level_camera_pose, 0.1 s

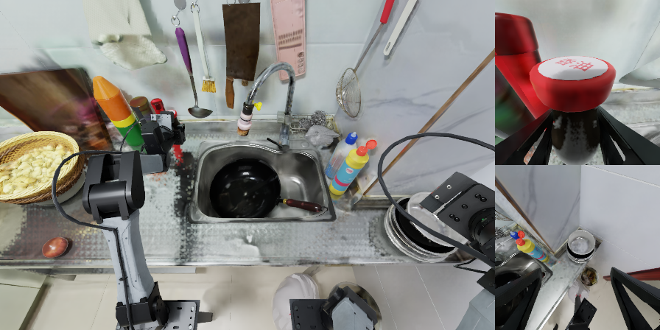R 363 312 128, 60 64 48, 62 0 -78, 97. L -304 579 633, 7 21 98, 100 -2 -7, 56. Camera 695, -1 80 60, 100 2 0
R591578282560564548562500422097 L424645408507521598600498493056

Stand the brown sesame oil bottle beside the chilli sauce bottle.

R591578282560564548562500422098 L425643419501513599600500499038
